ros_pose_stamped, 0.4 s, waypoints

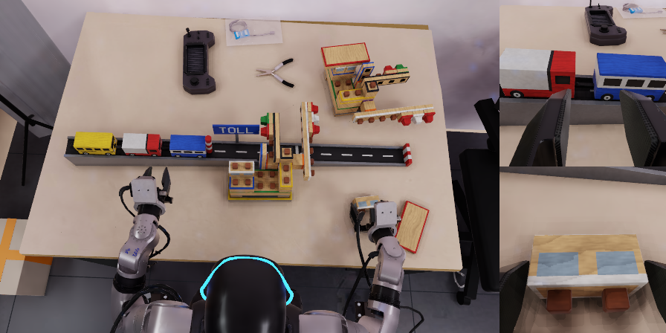R 310 -310 17, 85 15 -51, 16 -99 -1, 81. L 332 234 144, 97 2 -26, 2 -100 0, 35. Camera 49 -6 985, 34 2 -94, 6 -100 0
right_pose: {position: {x: 0.3100, y: -0.3102, z: 0.0168}, orientation: {x: -0.865, y: -0.068, z: -0.495, w: 0.046}}
right_gripper: {position: 0.0806}
left_pose: {position: {x: 0.3317, y: 0.2339, z: 0.1440}, orientation: {x: -0.792, y: -0.009, z: -0.610, w: 0.008}}
left_gripper: {position: 0.0350}

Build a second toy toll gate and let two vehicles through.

right_pose: {position: {x: 0.3124, y: -0.3065, z: 0.0138}, orientation: {x: -0.865, y: -0.072, z: -0.495, w: 0.047}}
right_gripper: {position: 0.0395}
left_pose: {position: {x: 0.3323, y: 0.2337, z: 0.1433}, orientation: {x: -0.794, y: -0.006, z: -0.608, w: 0.005}}
left_gripper: {position: 0.0360}
